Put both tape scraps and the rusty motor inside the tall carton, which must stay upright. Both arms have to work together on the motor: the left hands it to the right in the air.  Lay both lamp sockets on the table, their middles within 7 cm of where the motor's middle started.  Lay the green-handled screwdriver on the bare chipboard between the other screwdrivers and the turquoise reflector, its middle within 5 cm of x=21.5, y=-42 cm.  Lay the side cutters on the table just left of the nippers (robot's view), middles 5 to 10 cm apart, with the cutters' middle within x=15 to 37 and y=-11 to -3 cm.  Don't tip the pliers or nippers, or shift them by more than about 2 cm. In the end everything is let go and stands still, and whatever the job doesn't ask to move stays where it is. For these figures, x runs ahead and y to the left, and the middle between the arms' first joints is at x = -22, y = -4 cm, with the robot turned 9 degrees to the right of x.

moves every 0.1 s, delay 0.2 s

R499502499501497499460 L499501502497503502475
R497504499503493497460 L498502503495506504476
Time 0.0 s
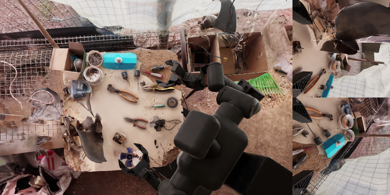C581 R510809340428557539548500588108e627794295 L464809235430525567569498572109e568758141

R496508499505488495460e515480538 L497503506491510507480e465501473
R493510498507484494461e517473547 L496505508487514509491e457500469
R493515497508479491477 L496506511484518511500
R492517495509476490488 L494505511483519512500
R491515498511476490500 L493505512482520513500
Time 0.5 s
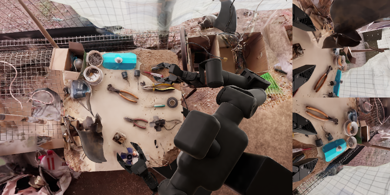C581 R507812339425560528529491595056e631786309 L463811238440530574580517558084e555759133

R491517496510476490500 L492504512482520514500
R491516498510475490500 L493504511482520514500
R492516498511475490500 L493505511482519513500
R491515499511476490500 L494506511483519513500
R491515498510476490500 L495506511483520513500
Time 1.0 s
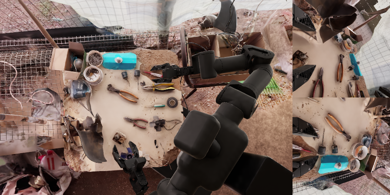C581 R502820337428569506481473594049e629766335 L460816243460545580586549515084e533760125

R489513499510476491500 L495509509482520513500
R489513499510476491500 L494509508482520513500
R488513498510476492500 L495510507482520513500
R487513497510476492500 L495511507482520513500
R488514497509476491500 L497512506482520513500
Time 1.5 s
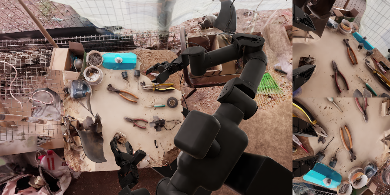C581 R498828335443582490437465569049e617759347 L458821247476564573569565467084e504755125

R487513497509476492500 L497512505482520513500
R487512499510476492500 L497513504481520513500
R488513498510476491500 L496512503481520513500
R488512499509476492500 L498511502481520513500
R489512499509476492500 L500512501481521513500e456456564
